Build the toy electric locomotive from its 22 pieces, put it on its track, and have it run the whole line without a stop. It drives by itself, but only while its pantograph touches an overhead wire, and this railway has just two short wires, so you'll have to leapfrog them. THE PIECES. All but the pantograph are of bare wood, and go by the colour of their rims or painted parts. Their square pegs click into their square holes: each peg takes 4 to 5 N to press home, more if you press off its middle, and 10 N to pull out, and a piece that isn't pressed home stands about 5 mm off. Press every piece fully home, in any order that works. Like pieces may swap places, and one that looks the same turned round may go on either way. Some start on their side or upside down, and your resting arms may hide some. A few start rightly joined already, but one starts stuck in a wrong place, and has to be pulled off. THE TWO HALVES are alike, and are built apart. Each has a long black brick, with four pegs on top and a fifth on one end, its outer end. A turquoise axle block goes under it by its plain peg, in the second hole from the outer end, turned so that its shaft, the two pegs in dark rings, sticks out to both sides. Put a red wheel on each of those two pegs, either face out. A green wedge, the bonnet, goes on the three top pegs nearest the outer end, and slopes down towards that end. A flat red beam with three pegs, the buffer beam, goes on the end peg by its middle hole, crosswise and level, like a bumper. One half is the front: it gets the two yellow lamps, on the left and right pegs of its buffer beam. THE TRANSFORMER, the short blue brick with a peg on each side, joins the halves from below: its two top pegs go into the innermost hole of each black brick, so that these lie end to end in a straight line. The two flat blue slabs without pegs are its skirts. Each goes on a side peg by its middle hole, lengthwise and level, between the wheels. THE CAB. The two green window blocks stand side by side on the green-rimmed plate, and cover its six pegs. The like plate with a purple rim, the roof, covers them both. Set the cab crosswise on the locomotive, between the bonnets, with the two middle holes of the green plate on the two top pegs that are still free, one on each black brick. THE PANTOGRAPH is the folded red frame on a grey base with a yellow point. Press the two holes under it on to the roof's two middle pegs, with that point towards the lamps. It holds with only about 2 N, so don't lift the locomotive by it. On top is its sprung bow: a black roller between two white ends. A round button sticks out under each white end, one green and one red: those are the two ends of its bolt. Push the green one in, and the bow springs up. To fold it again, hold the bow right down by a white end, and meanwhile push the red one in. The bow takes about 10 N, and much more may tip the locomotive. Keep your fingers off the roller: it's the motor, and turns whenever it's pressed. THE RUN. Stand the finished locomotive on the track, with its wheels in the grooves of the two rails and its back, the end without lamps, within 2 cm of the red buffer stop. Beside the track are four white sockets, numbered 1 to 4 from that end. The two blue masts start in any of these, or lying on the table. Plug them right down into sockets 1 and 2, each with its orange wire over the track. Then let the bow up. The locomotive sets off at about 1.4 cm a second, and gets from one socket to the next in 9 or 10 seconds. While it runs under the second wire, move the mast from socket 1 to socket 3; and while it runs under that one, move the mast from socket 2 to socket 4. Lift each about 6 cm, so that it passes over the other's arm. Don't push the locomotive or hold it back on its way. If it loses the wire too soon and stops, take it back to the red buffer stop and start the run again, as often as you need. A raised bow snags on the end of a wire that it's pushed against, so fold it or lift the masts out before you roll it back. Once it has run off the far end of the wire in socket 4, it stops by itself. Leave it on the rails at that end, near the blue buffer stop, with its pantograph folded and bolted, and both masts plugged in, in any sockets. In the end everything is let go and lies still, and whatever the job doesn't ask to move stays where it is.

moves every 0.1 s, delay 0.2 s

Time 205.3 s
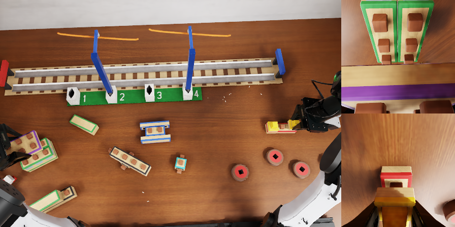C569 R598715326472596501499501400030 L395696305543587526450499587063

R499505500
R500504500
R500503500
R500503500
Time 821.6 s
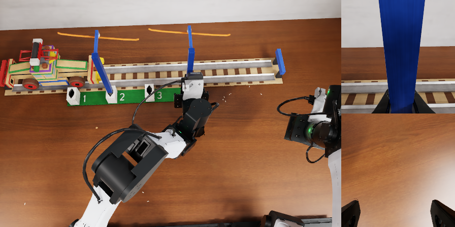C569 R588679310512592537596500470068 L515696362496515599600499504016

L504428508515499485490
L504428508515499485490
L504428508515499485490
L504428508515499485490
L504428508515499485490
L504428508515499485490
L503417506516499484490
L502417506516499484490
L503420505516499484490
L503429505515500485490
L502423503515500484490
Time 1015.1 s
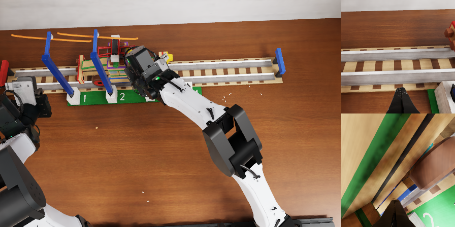C569 R469708369460573554544568441000 L398699351498547588600499502000

R500502499
R500502499
R502500498
R505498497
R509494494
R514491491
R517478488
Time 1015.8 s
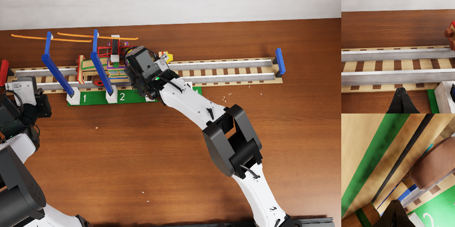C569 R469709369460574554545567441000 L398699351498547588600499502000

R518459488502500503500
R519451485503500504500
R520447482503500504500
R518452485503498503500
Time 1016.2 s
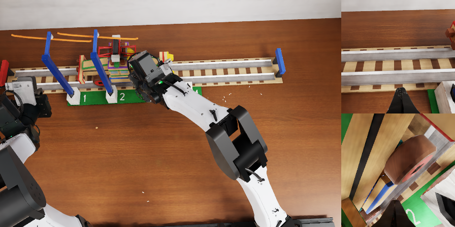C569 R473709364462576552547564440000 L398699351498547588600499502000

R516459490503497503500
R512468496504494502500
R510475499504492500500
R512475504506489499500
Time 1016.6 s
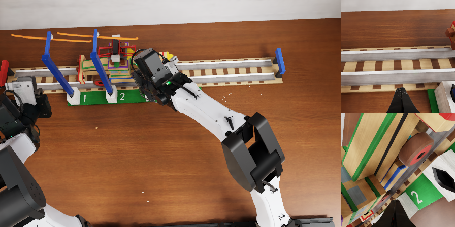C569 R476698360461574554546567441000 L398699351498547588600499502000

R513470508509486498500
R513462512512482498500
R512455514515479498500
R511448515518477498500
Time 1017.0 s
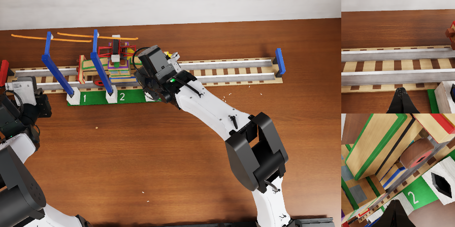C569 R479698361459575552553566448000 L398699351498547588600499502000

R510441516520476498500
R510437515522476498500
R511436515523476498500
R512438513523476498500
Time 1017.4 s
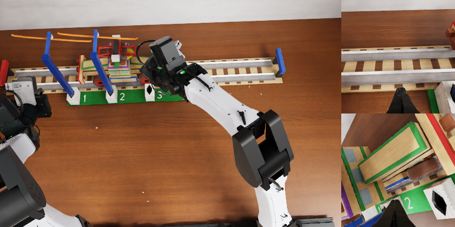C569 R482694365453572551566567466000 L398699351498547588600499502000

R512439512524476498500
R513439511524476497500
R513438510525476497500
R513437509526477497500
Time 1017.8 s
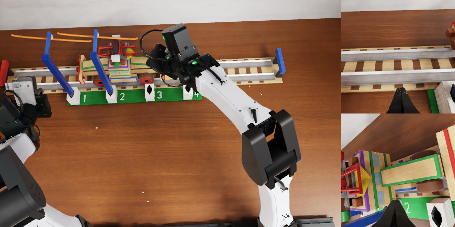C569 R486685370446567551574567491000 L398699351498547588600499502000

R514438507526478497500
R515444505526478497500
R516449505526478496500
R518461505525477495500
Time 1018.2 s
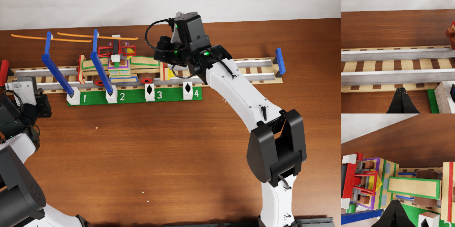C569 R490678374439561551577562517000 L398699351498547588600499502000

R518469506524477494500
R519481507523476493500
R519492507522475492500
R520507507520474492500
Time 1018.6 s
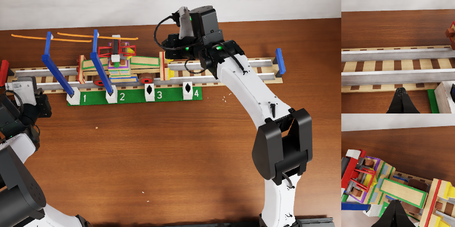C569 R495675377434557549575551541000 L398699351498547588600499502000

R520521506518474492500
R522528505517474492500
R522529502517473493500
R523528500518473495500
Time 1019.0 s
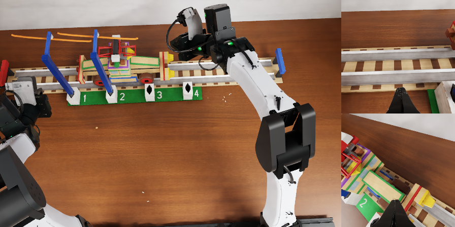C569 R502680380430556544568535564000 L398699351498547588600499502000

R524527499519473496500
R524525497519474498500
R523524495518475499500
R519521493515478501500
